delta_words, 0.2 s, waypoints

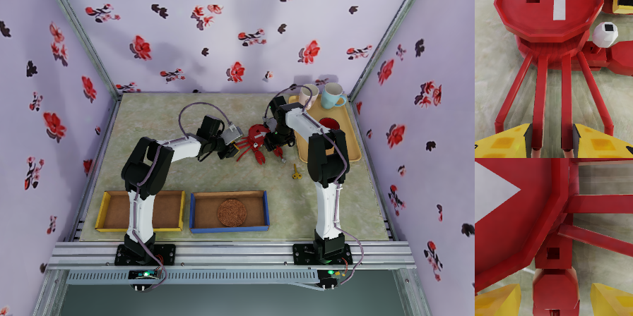R 175 912 601, -5 100 9, 90 0 44, 49. L 0 905 595, 65 67 36, 45 3 -89, 28. Camera 949, 1 86 51, 100 -1 0

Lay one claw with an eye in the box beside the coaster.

R down 11 near 2 tipaway 0 close 12 L left 6 down 13 near 5 tipnear 3 ccw 1 tipleft 2 close 11
